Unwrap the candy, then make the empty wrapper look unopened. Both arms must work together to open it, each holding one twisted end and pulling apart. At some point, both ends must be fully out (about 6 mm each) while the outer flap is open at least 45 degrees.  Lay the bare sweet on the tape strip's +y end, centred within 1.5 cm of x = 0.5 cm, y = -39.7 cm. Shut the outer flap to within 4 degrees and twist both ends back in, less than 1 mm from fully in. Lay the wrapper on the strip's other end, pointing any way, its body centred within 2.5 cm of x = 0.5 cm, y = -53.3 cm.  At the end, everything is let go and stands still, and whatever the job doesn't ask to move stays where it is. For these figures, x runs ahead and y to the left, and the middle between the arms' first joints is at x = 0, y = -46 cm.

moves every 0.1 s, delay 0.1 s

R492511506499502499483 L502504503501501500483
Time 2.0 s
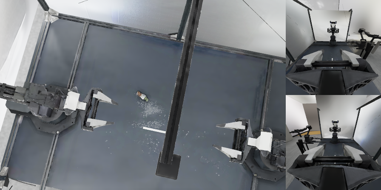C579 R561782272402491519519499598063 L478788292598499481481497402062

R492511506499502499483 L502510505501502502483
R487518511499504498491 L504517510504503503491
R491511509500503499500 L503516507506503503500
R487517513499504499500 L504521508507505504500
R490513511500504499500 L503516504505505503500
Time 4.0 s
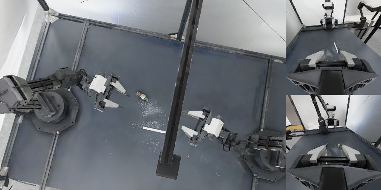C579 R535821293410508542543501591046 L486823309587528460458499409046

R484511515500505501500 L507515511503504502500
R483511515500504501500 L507515511503504502500
R480515517500505500500 L508519513504505503500
R478520520500506500500 L508523516504506504500
R484510515501505501500 L506515512503504502500
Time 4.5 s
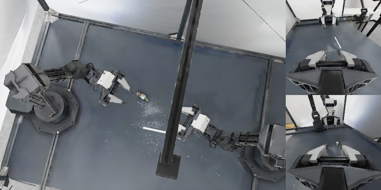C579 R527833299414513549549501587046 L488834314581536455452498412046

R483510515501505501500 L506515512504504502500
R479513517500505500500 L507518513504505503500
R478516519500505500500 L508521515505505503500
R483509515500504501500 L507516513504504502500
R486506514500504501500 L506512511504504502500
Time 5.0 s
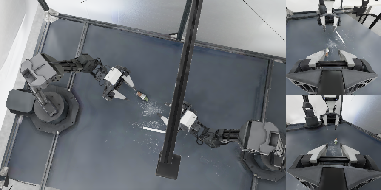C579 R519844305418517554555500583046 L490844319575543450446497416046

R486504512500504501500 L506510510504503501500
R487503512500503501500 L505510509503503501500
R488500510501503501500 L505507508503502501500
R490497509 L505504507503502500500
R491495508 L504503506503502500500
